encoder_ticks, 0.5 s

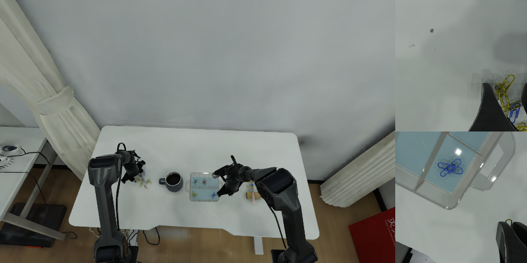R joints 32 127 -63 -1 32 1, 293 -119 84, -2 -1 -100, 54 -84 0, 7. L joints 10 138 -76 1 32 -47, 380 363 19, -3 -1 -100, 80 -60 -2, 32. Camera -84 10 1135, 57 3 -82, 4 -100 -1
2407,3491,1329,2033,2413,2058,7,2158,3621,1179,2064,2415,1519,32

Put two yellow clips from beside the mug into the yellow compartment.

2608,3584,1116,2037,2530,2542,0,2156,3640,1180,2074,2388,1508,32
